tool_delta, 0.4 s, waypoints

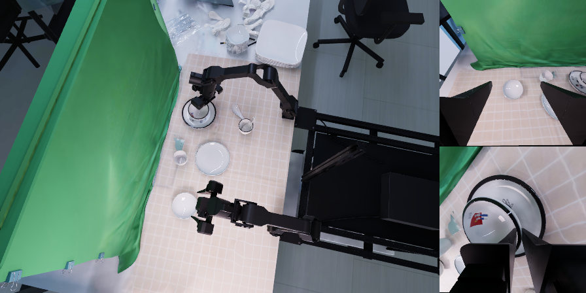R -78 1270 628, -21 96 -17, 64 27 72, 6. L -86 1007 80, -76 63 18, 23 0 97, 86. Camera 1322, 0 96 29, 100 0 0

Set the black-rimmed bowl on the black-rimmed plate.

R500500502500500500518 L500500500500500500501
